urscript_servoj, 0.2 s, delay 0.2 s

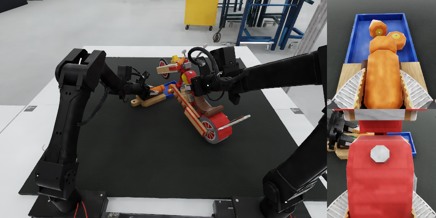R joints 25 87 50 4 -8 -5, 393 -87 183, 71 46 -54, 55 -84 0, 42. L joints -10 139 84 22 40 24, 553 86 43, 52 -74 -42, -82 -57 -1, 34. Camera -195 -3 566, 75 4 -66, 4 -100 -1
servoj([0.4360, 1.5166, 0.8807, 0.0704, -0.1461, -0.0942]) # right
rq_move(137) # right
servoj([-0.1668, 2.4226, 1.4739, 0.3886, 0.7055, 0.4113]) # left
rq_move(160) # left

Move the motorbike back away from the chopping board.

servoj([0.4419, 1.5470, 0.9112, 0.1875, -0.1641, -0.1195]) # right
rq_move(254) # right
servoj([-0.1635, 2.4163, 1.4779, 0.3675, 0.6976, 0.4146]) # left
rq_move(254) # left
